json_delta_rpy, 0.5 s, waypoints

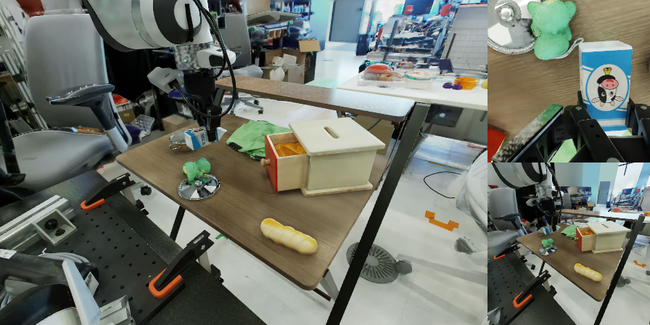R 570 128 71, 1 -2 -100, 22 98 -2, 38. Camera 232 -346 338, 59 61 -53, 69 -72 -5

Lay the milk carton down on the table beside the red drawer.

{"arm": {"position": {"x": -9.7, "y": 3.0, "z": 8.4}, "rotation": {"roll": 1.4, "pitch": 0.8, "yaw": 0.5}, "grip": 0.00}}
